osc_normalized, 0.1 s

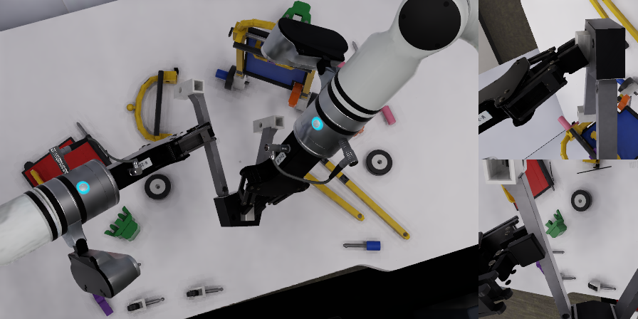R 292 -4 251, -24 56 -79, -11 -83 -55, 14. L 389 38 276, 33 -85 -41, 28 50 -82, 16. Camera 163 50 978, 25 -7 -97, -27 -96 0

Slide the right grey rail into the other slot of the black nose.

[0.000, 0.000, 0.000, 0.000, 0.000, 0.000, 1.00, -0.003, -0.002, 0.000, 0.000, 0.000, 0.000, 1.00]
